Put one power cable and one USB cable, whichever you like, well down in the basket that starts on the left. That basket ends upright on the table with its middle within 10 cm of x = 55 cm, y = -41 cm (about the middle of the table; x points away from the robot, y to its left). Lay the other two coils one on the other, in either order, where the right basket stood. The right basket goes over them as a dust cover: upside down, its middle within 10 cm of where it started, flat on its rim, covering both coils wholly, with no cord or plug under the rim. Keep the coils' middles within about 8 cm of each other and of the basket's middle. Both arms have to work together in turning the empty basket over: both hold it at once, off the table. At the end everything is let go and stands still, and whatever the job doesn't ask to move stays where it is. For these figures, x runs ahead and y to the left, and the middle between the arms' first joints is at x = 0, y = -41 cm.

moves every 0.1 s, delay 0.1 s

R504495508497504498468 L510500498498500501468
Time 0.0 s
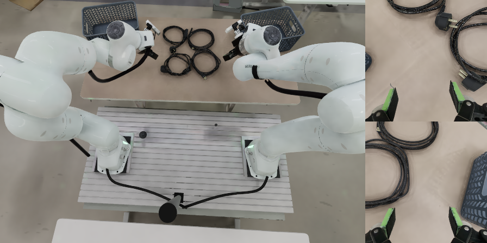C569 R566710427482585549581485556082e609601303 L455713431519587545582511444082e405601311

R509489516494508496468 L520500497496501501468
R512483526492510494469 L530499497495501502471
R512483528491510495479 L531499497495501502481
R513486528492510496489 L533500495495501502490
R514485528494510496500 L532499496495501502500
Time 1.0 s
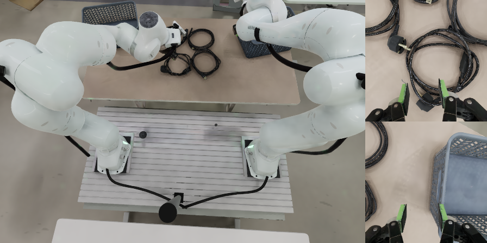C569 R580698451504595531594486532050e605603320 L485713425516594531578507438050e413602320

R512495521496505498500 L532501497498501501500
R509496517497504499500 L532502496499501500500
R510497514497504499500 L532502496499501499500
R507498510498503499500 L532502496499502499500
R504499509498502499500 L533503496
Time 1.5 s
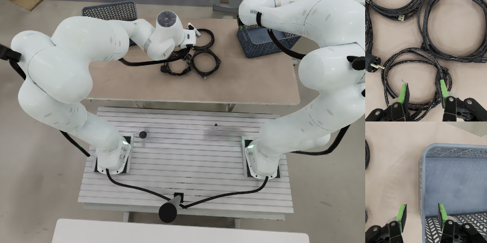C569 R586696460508597525596486524050e606605330 L502714423518594528576505435050e419603327

R502499504 L533503496498501500500
R501499502 L533502496
L532502496498501500500
L532502496498502501500
L532503496
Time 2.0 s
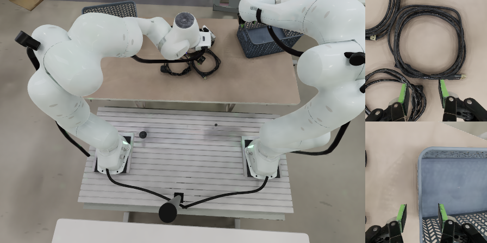C569 R587696461509597523596486523050e606606332 L519715419519595524574502433050e425606334

L533502497498501501500
L531502496
L527501497498501500500
L516501498
L513501498
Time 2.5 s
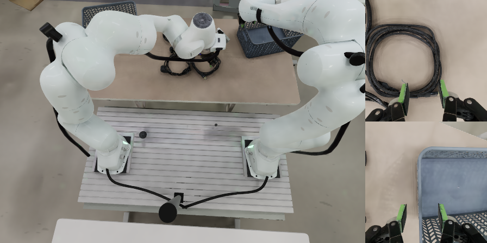C569 R587696461509597523596485523050e606606332 L534716417519596521572501431050e432610341

L513501498499501501500
L515501498
L508501500
L505500501
L506500499
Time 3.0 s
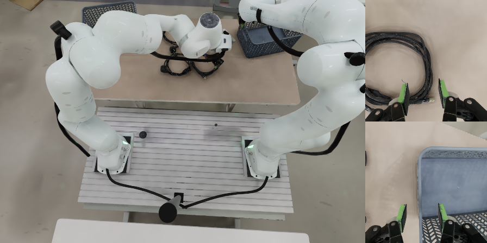C569 R587696461509597523596485523050e606606332 L540717416519596519572500430050e435613344

L508500499
L508501499
L507500500499500500500
L507501500
L504501500
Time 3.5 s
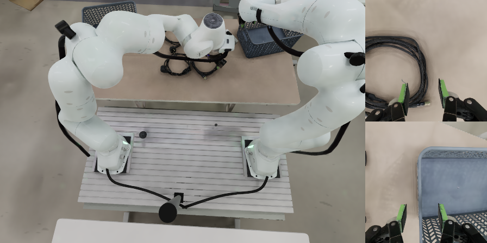C569 R587696461509597523596485523050e606606332 L543717415519596519571500430050e436614345

hold
hold
hold
R501507499 L500506500
R502515499500499500500 L499514500
R502523500 L500524501
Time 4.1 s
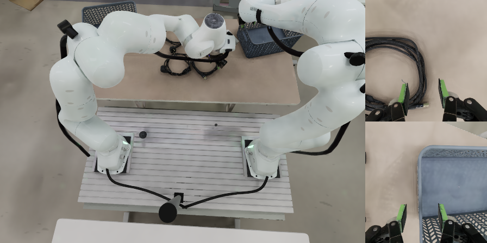C569 R587697461509597523596485523050e606606333 L544719415518597518571500430050e437615346

R502526502 L501527502
R501523502 L501523501
R500519502 L501518500
R500514502 L500513500
R500511502 L500511501
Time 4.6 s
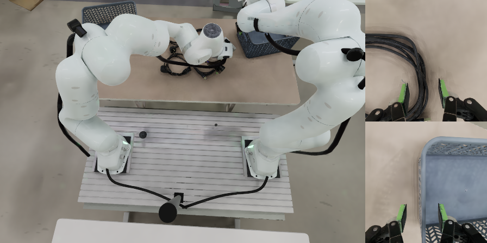C569 R588709460509597523596485524050e606607335 L544730415518597518571500430050e440618349

R500506502501500500460 L500506501500501500460
R500502501501500500460 L501502501500501500460
R500501501500500500460 L501500501500500500460
R501500501500500500462 L501501500500500500463
R501500501500500500471 L500501500500500500473
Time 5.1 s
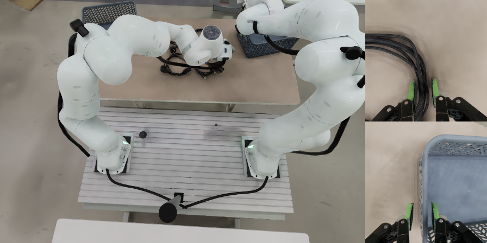C569 R588711461509597523596485524024e606607336 L544732416518597518571500430023e440618350

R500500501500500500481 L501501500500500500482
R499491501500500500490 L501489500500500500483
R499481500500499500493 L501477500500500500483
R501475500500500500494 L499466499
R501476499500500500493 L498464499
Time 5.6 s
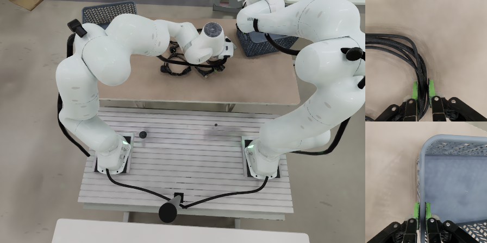C569 R588707461509597524596485524007e606607335 L545726416519596519571500430017e440617348

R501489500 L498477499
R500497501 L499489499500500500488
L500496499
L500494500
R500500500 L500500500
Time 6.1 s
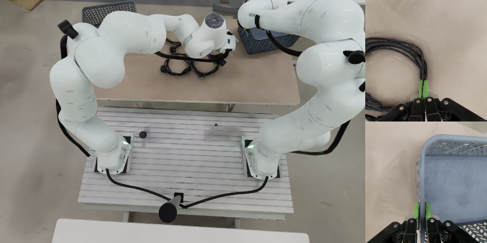C569 R588703461509597523596485524007e606606333 L544717416519596519571500430000e437614345

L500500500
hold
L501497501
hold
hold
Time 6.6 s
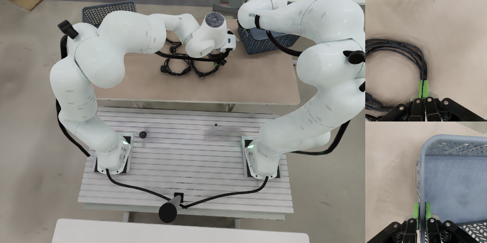C569 R588703461509597524596485524007e606606333 L545717416519596519571500430000e437614345

hold
L499500499500500500540
L499500499500500500540
L496507496500505500540
L493513493500510500538
L492522492500510499529
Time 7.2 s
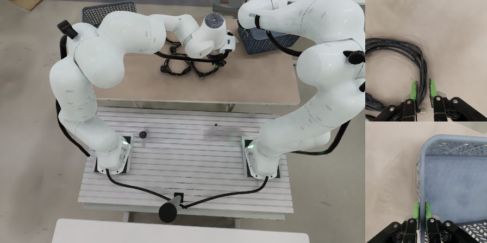C569 R588703461509597524596485524007e606606333 L544718415519597518567501426026e437614345

L493525494500509499519
L498524496500505499511
L501522500
L501517501
L500514501
